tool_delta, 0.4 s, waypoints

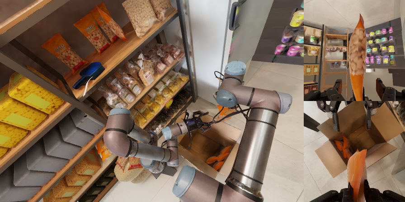R 224 763 401, 4 100 -3, -24 4 97, 21. L 112 803 360, 93 18 31, -31 0 95, 64. Camera 1805, -28 78 56, 94 34 0

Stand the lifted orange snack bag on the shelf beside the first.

R500500499500500500499 L500503535499500500500
